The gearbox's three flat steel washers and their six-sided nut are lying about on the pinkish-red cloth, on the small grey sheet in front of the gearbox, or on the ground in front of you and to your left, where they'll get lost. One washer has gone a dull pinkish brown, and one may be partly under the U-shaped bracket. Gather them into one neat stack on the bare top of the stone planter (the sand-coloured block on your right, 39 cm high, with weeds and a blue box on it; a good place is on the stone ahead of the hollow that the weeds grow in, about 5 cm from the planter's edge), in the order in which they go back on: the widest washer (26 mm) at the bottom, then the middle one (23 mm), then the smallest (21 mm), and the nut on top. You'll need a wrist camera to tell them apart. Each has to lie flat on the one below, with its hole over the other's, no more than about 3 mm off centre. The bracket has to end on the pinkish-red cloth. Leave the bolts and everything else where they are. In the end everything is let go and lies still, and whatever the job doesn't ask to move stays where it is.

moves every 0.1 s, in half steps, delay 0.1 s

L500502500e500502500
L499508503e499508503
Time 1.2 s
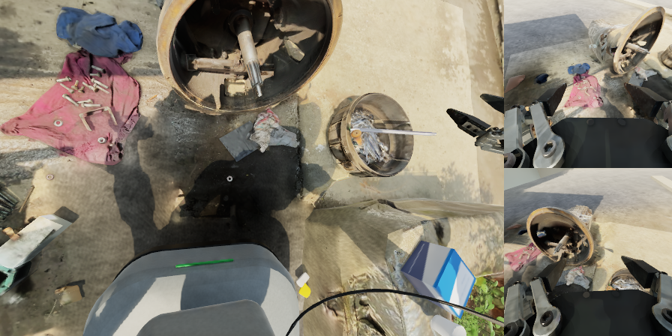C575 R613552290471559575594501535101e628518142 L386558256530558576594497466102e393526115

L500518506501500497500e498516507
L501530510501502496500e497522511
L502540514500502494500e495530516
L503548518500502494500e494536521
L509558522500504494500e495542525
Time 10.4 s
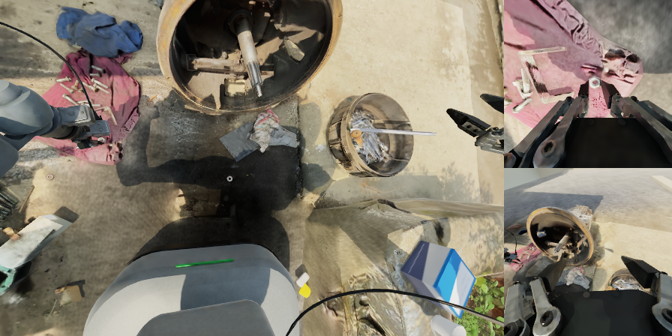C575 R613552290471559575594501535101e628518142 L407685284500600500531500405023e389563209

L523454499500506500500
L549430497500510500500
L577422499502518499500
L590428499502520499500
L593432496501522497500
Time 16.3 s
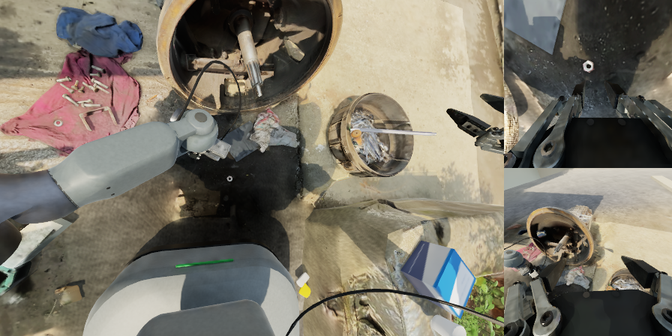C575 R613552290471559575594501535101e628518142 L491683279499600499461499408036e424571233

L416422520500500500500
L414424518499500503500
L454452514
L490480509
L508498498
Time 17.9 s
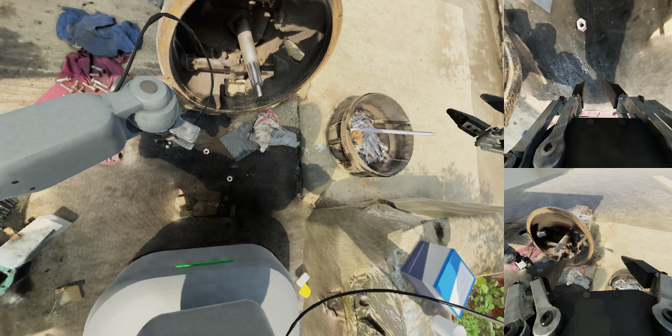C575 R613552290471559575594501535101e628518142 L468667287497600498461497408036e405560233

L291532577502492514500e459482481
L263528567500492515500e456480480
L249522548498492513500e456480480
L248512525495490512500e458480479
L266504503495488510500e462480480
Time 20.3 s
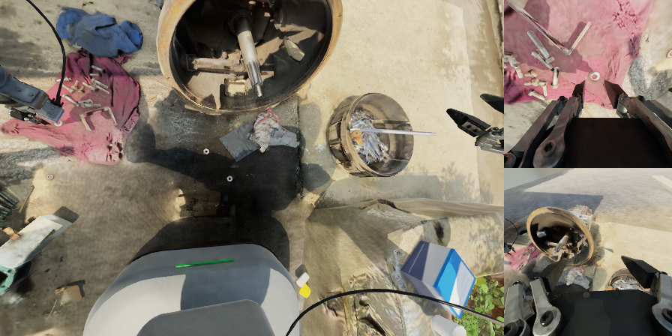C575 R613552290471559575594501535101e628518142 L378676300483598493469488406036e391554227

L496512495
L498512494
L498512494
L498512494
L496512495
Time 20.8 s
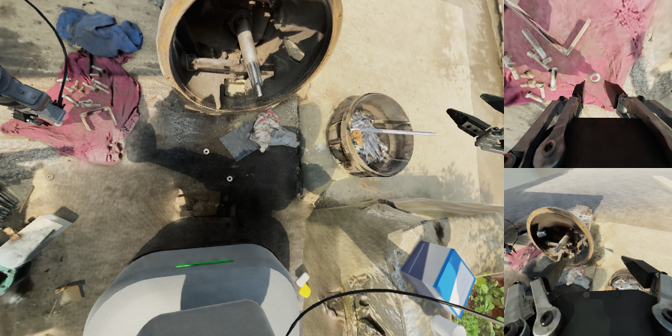C575 R613552290471559575594501535101e628518142 L377678299483598493469488406036e393555227

L496512495
L496512495
L499512496
L496512495
L496510495
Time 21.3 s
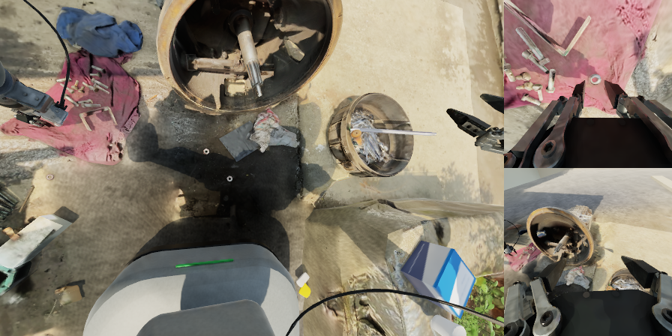C575 R613552290471559575594501535101e628518142 L377681299483598493469488406036e394556228

L496510495
L499512496
L501510496
L499508496
L497508497
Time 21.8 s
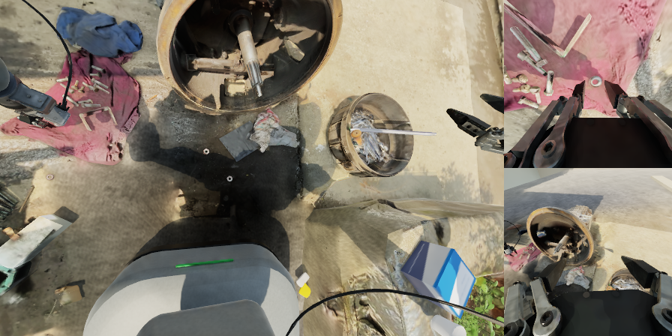C575 R613552290471559575594501535101e628518142 L377683299483598493469488406036e396557229

L499508496
L499508496
L499508498
L500500500
L500500500
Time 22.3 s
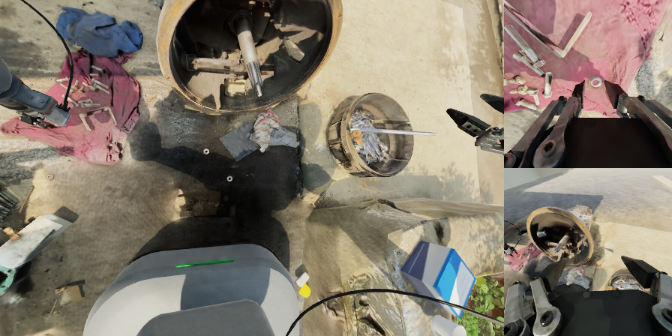C575 R613552290471559575594501535101e628518142 L377684299483598493469488406037e397557230

hold
hold
L499502498
L499504498
L499504498
hold
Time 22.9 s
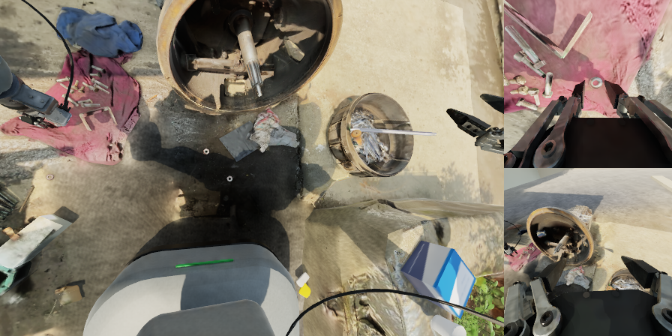C575 R613552290471559575594501535101e628518142 L377684299483598493469488406037e397557230

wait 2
L495502497
L493500498
L492502496498500501500
L492504496496500501500
L494504495
L494504495
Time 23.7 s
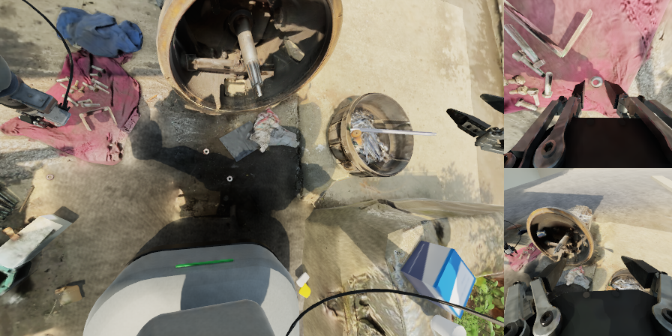C575 R613552290471559575594501535101e628518142 L377684299484598492469487406037e398557231

L494502495499500503482
L494502495499500503482
L499504496500500500487
L501504497500500500495
L501504497500500500495
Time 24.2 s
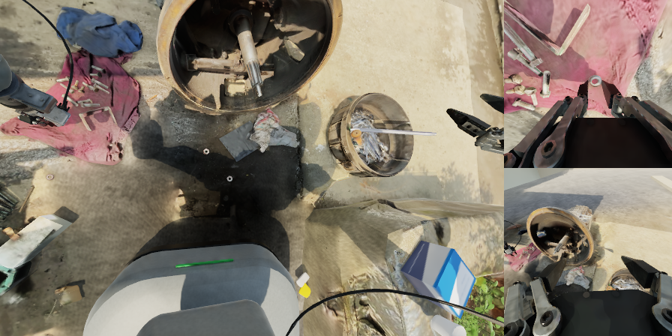C575 R613552290471559575594501535101e628518142 L376684299482598491469486406025e399557231

L501504497500500500495
L501502497500500500505
hold
L501504497
L501504497
L501502497
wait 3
L501494497
L501486497
L524454490
L548422485501504497500
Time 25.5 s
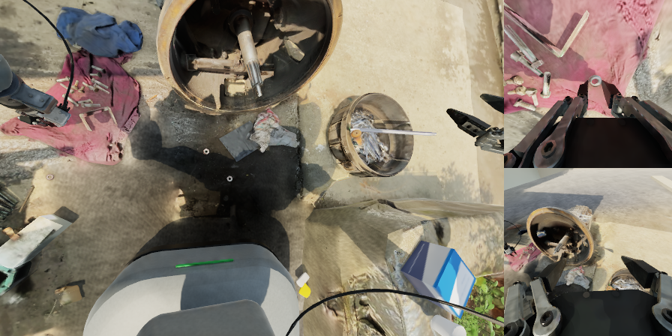C575 R613552290471559575594501535101e628518142 L377682298482598491470485406025e396556229

L581414485505510494500
L602422483505510494500
L608426477503510495500
L600424478503510495500
L595422477505510496500
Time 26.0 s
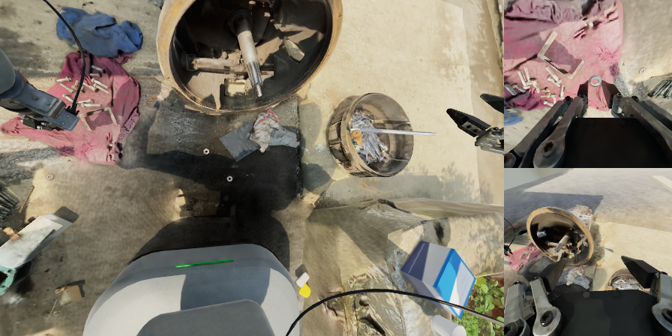C575 R613552290471559575594501535101e628518142 L393666292483598492466487407025e384551219

L595422475505510496500
L560452486503508497500e484474501
L523480499e492480507
L492494502
L494496502
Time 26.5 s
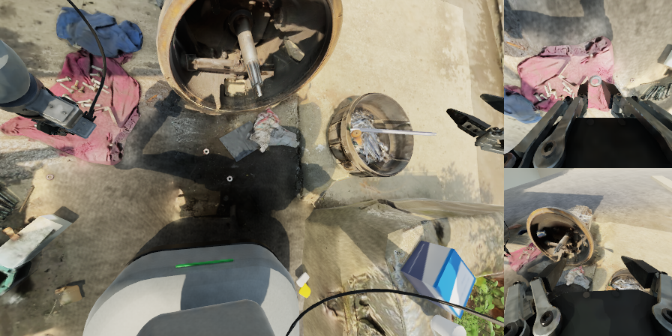C575 R613552290471559575594501535101e628518142 L410653287485599495460490409025e379546217

L495496504
L497496503
L499496503
hold
hold
hold
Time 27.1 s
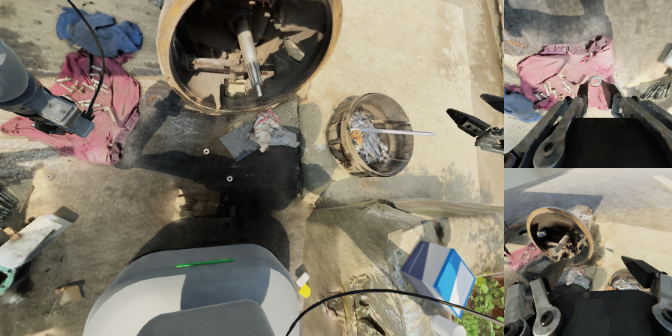C575 R613552290471559575594501535101e628518142 L409652288485599496460490409025e380546218

hold
L517514495e508510506
L564548484498506501500e532534515
L634590465496514499500e565570526
L699620439495520497500e597596529
L737624419499522496500e619606520
L760612401502522493500e636606506
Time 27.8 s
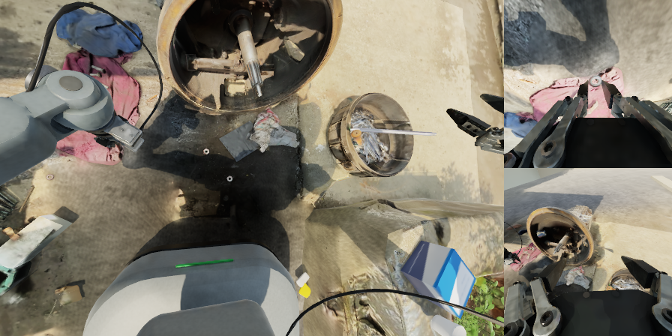C575 R613552290471559575594501535101e628518142 L438669282484599497452490413025e393559222

L764586391505522490500e640596492
L744558395507520487500e631578483
L695532413505514488500e607554481
L621514444504508492500e569532485
L547506477e529512493
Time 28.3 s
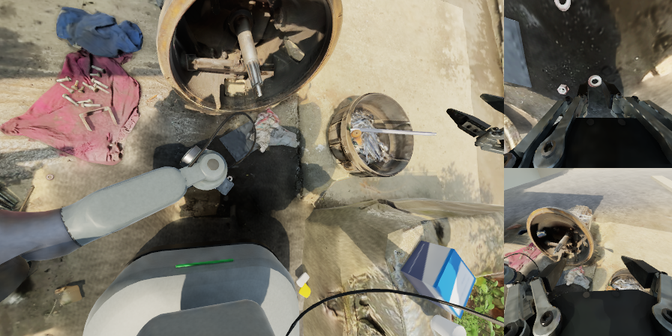C575 R613552290471559575594501535101e628518142 L495684260493600505439499421025e422578220

L508504493
hold
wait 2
L501506497
L502510499
L501512497
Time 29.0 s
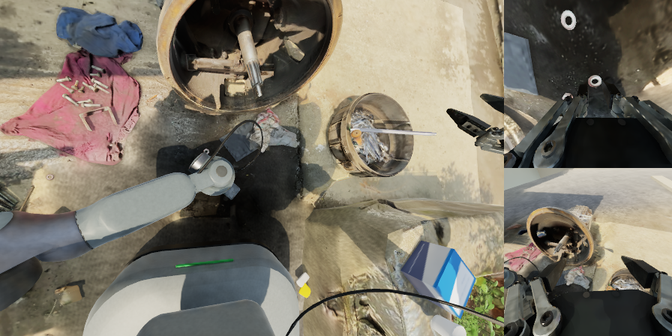C575 R613552290471559575594501535101e628518142 L498685259493600506438500421025e425580220

L503510497
L503510495
L503510497
L503510495
L503508497
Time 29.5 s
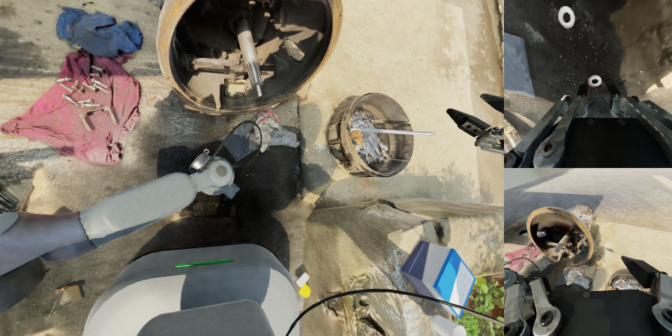C575 R613552290471559575594501535101e628518142 L498688259493600506438500421025e426580219

L505508496
L505506496
L503506495
L503506497
L503508497
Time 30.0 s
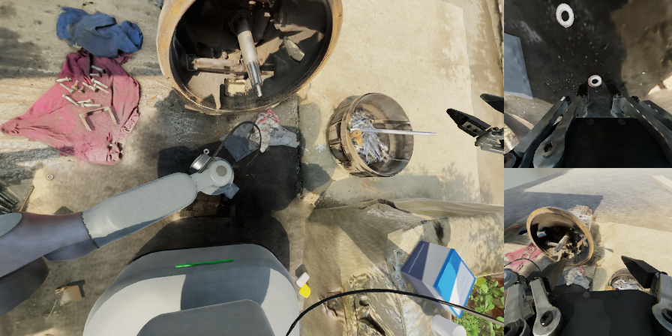C575 R613552290471559575594501535101e628518142 L498689259493600506438500421025e427580219

L503508497
L500500500
hold
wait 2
L499498498500500500514
L500498500500500500512
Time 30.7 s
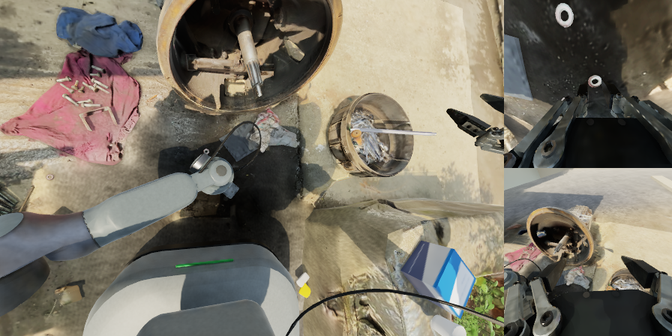C575 R613552290471559575594501535101e628518142 L498690259493600506438500421026e427580219

L500498500500500500509
hold
L500492500
L498484501
L478456503500498500500
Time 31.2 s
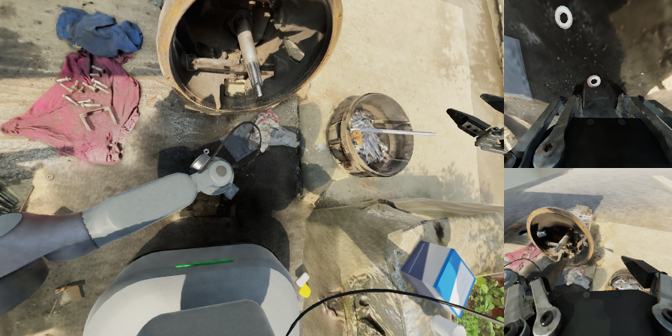C575 R613552290471559575594501535101e628518142 L498689258493600505438500421036e425580219

L457432503500494500500
L440424504502492499500
L437428501501492497500
L430432498501492497500
L429432501502492499500
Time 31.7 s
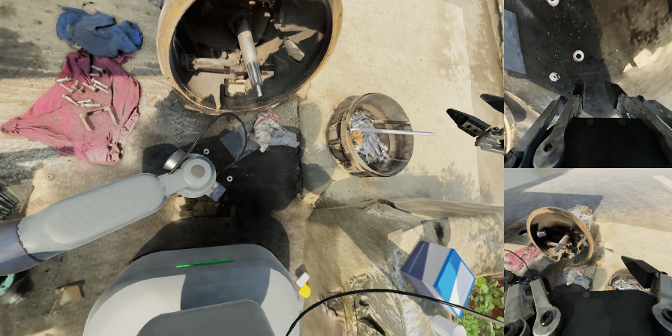C575 R613552290471559575594501535101e628518142 L485676257492600504442499418036e412575218

L429432501502492499500
L431432500501490497500
L427432500502490499500
L427432500502492499500
L461458502
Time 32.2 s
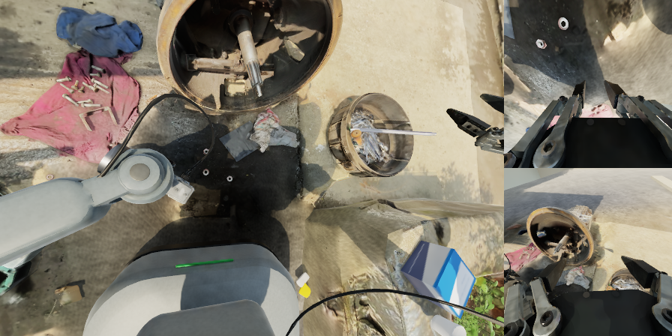C575 R613552290471559575594501535101e628518142 L463658257491600504450499413036e393565213

L491482505
L508496500
L506498498
L504500499
hold
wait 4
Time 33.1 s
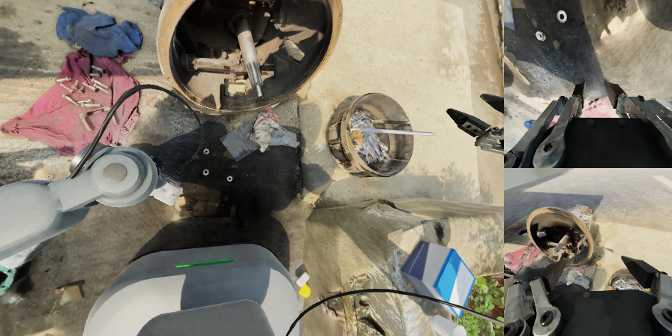C575 R613552290471559575594501535101e628518142 L460655257492600504451500413036e388561212

L490508501498500501500e498496501
L454532502495500504500e484486496
L401562499491498505500e467470487
L348584495487492506500e451454477
L310592489485486507500e444444473
L286588486489480504500e443436472
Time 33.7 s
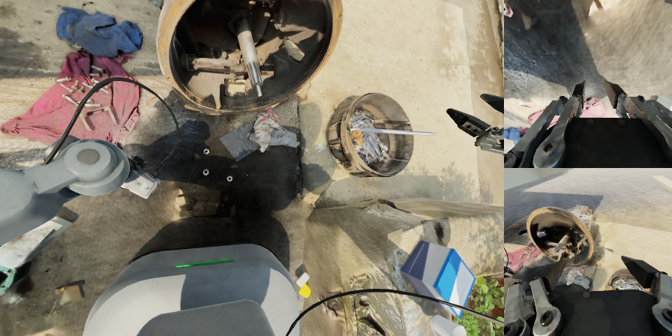C575 R613552290471559575594501535101e628518142 L441667256492600497453493412036e381555209

L271574485494472500500e443430465
L263552483498466501500e447428464
L273530491504464499500e456434465
L298510496510466499500e465440467
L334496499511472501500e473452475
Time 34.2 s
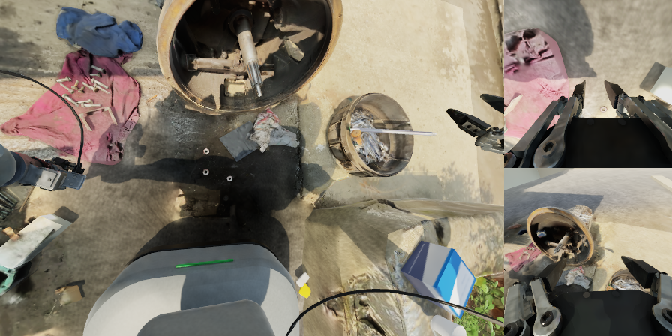C575 R613552290471559575594501535101e628518142 L390681253498600494476494403036e369539201

L394492497507484502500e485470486
L454496500503494503500e494488494
L489498499
hold
hold
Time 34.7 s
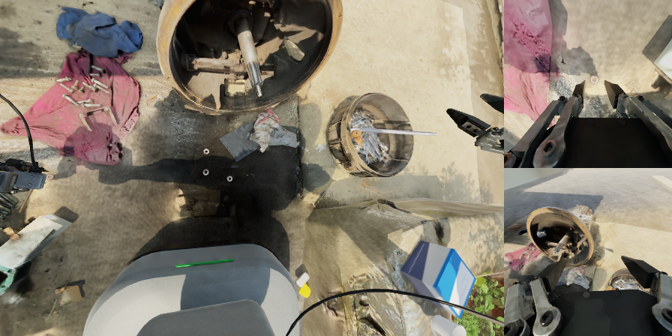C575 R613552290471559575594501535101e628518142 L372680253497600498485498401036e366533198

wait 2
L497504499
L496508499499500498500
L496510499
L496508499
L497510499
L499512498
L499512498499500498500
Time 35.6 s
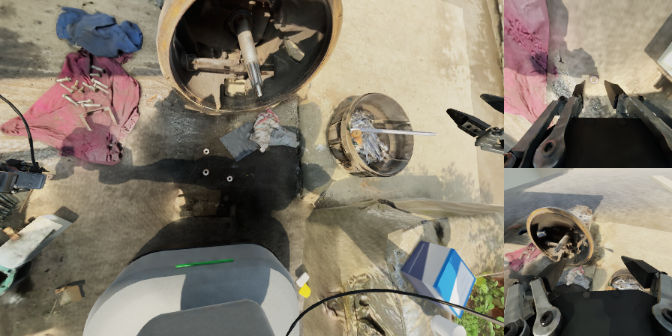C575 R613552290471559575594501535101e628518142 L371682253498600498485498401036e367535198

L499510498
L497510499
L497510497499500498500
L497512497
L497508497
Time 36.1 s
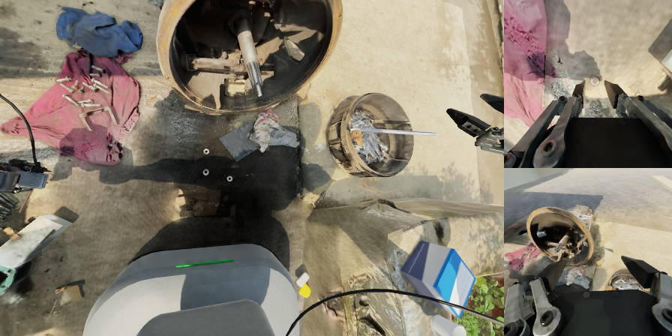C575 R613552290471559575594501535101e628518142 L371684253499600498485498401036e368536199

L499508498
L501508497
L501508496
L501508496
L499508496
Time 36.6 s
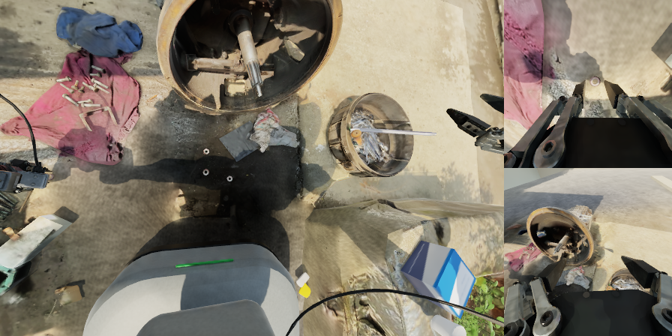C575 R613552290471559575594501535101e628518142 L371686253499600498485498401036e368537199

L500500500
hold
L500498500
hold
hold
hold
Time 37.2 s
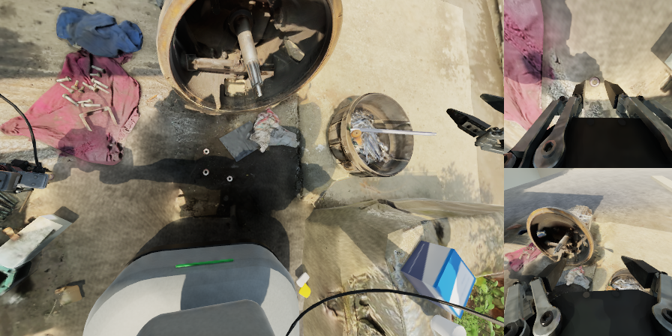C575 R613552290471559575594501535101e628518142 L371686253500600498485498401036e368537200

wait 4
L500502500
L500504500
hold
hold
L503504501500500500479
L504504501500500500479
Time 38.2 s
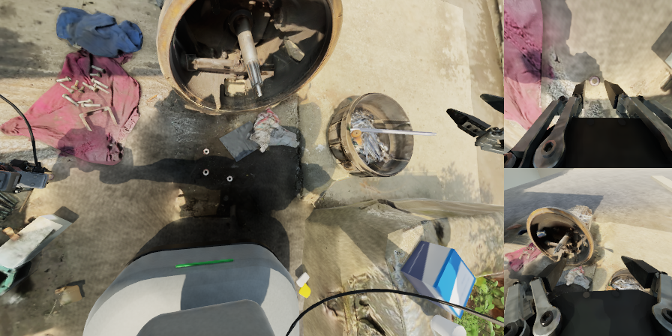C575 R613552290471559575594501535101e628518142 L371686253499600498485498401033e368537200

L503502497500500500485
L501502496500500500495
L501502496499500498495
L501502496
L501502496500500500505
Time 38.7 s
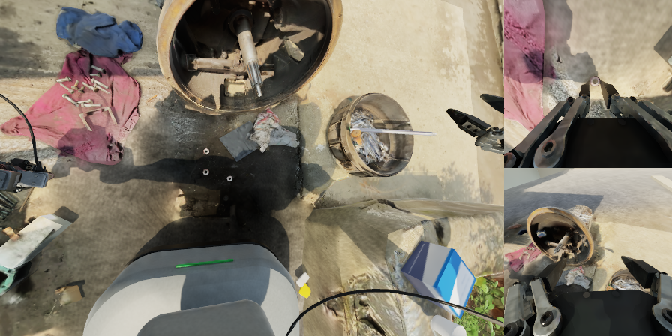C575 R613552290471559575594501535101e628518142 L371686253500600498485498401020e368538200

L501502496
L501502496
L501502496
L501502496
L501494496
L501486496
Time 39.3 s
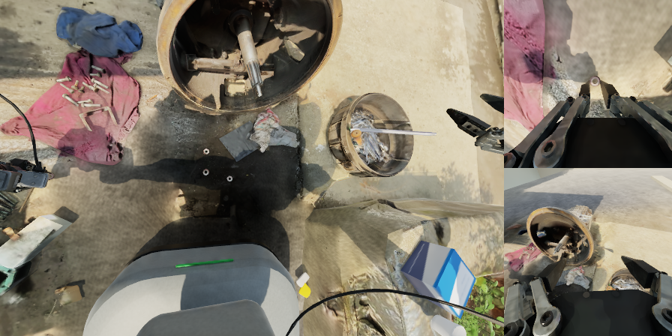C575 R613552290471559575594501535101e628518142 L371686253500600498485498401020e368537199

L528452502500504500500
L553424509500506500500
L586414522501510497500
L601420523503512497500
L605424522503512497500
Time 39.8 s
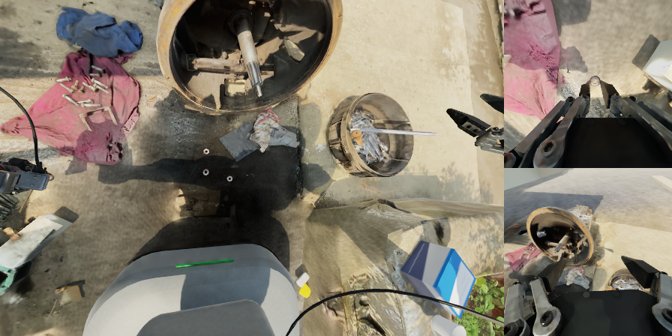C575 R613552290471559575594501535101e628518142 L381673253498600497481496402020e365530197

L602424519503512497500
L601422521503512497500
L599420522503512497500
L562450518504508499500
L524480511
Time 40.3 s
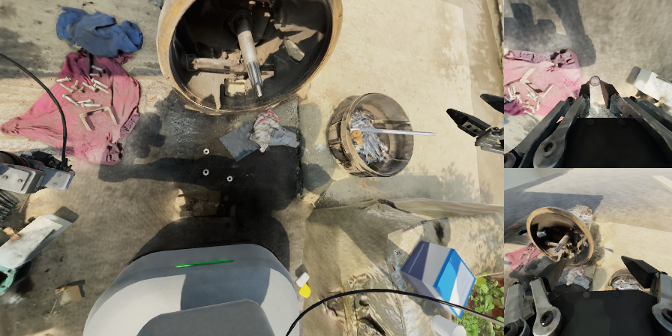C575 R613552290471559575594501535101e628518142 L404655256499600498472498404020e364526197

hold
hold
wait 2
L506504505e502506506
L521518512499502498500e510522518
L548538521497508499500e522546537
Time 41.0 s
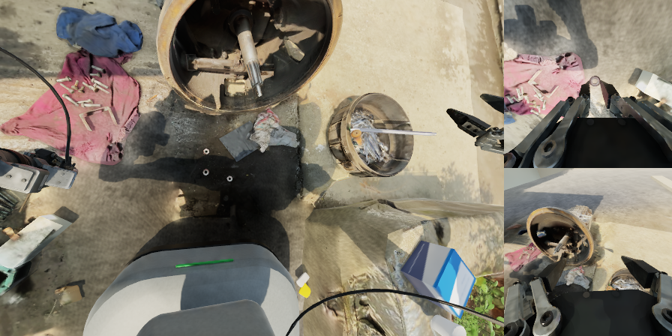C575 R613552290471559575594501535101e628518142 L406655258499600499471499404020e365528199

L573556528497512499500e537568551
L598570533497514499500e553584563
L617578533498514501500e569594569
L639580530498516501500e587600572
L656576525497518499500e603598569
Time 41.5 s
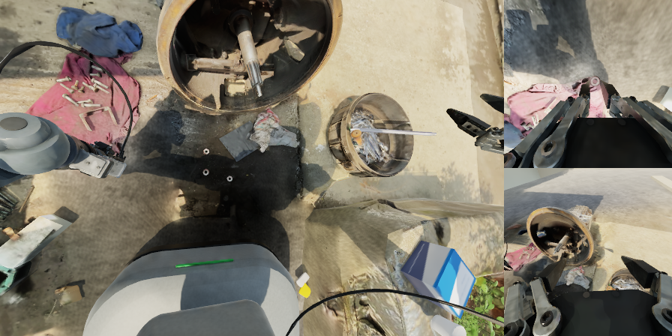C575 R613552290471559575594501535101e628518142 L430670266499600498460498408020e377545212

L667570520497520499500e616592563
L672560514500518500500e624584556
L674548507500518500500e627572545
L666534501502516499500e624558535
L650522498502514499500e615546525
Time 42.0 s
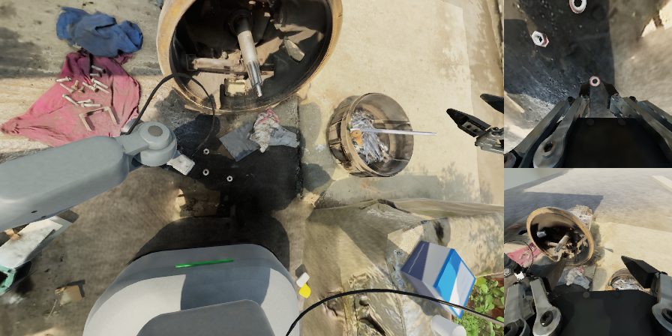C575 R613552290471559575594501535101e628518142 L474684270500600498445499417020e406566226

L623514491502512499500e597532516
L592508493502508499500e574522511
L551506495e545512505
L518504497e520504502
hold
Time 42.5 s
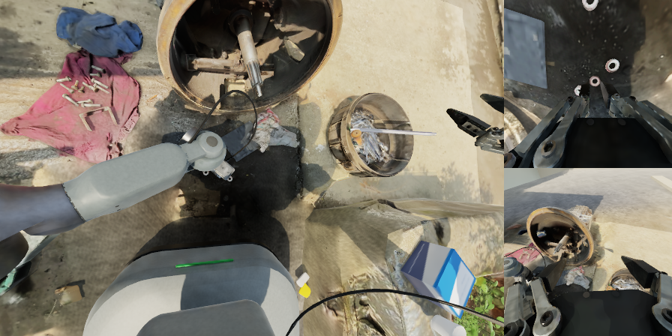C575 R613552290471559575594501535101e628518142 L498686269501600500438501421020e425573230

hold
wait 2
L500506500
L500510500
L502512499
L503510497
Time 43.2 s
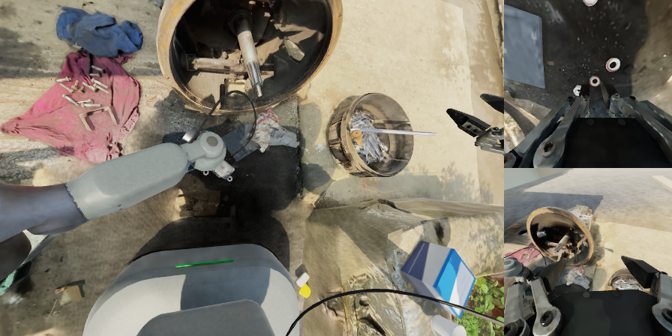C575 R613552290471559575594501535101e628518142 L498687270500600500439500421020e426573230

L503506497
L503508497
L504510499
L503508497
L503502497
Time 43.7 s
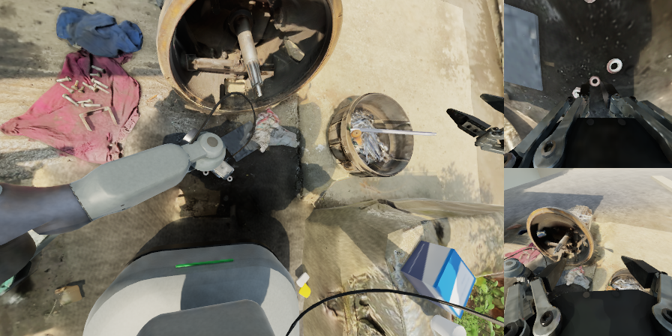C575 R613552290471559575594501535101e628518142 L498689270500600500439500421020e427574230

L504500499
L504500499
L504500499
hold
hold
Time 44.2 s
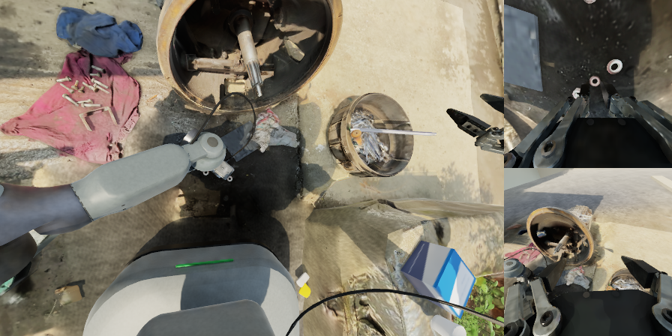C575 R613552290471559575594501535101e628518142 L498690269500600500438500421020e427574230

hold
L500500500500502500517
L500500500500500500517
L500498500500500500513
hold
L501486502
